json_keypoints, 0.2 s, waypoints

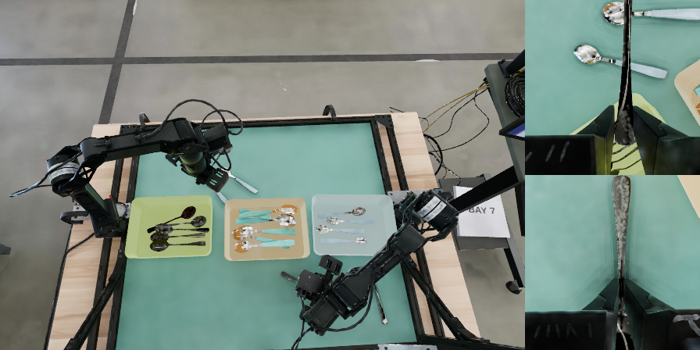R -205 -138 14, 16 29 -94, 89 -46 1, 4. L 113 173 132, -2 -1 -100, -60 -80 2, 14. Camera -254 4 988, 40 -2 -92, -5 -100 0
{"right": {"points": [-224.7, -172.6, 127.2, -215.8, -132.7, 13.7, -194.3, -143.8, 14.1]}, "left": {"points": [115.6, 174.2, 252.2, 102.6, 159.3, 132.6, 123.1, 186.8, 131.9]}}

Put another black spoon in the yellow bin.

{"right": {"points": [-224.8, -172.5, 126.4, -213.5, -134.2, 12.8, -195.8, -143.5, 13.2]}, "left": {"points": [94.7, 194.2, 252.9, 88.2, 179.1, 133.6, 92.2, 198.6, 132.6]}}
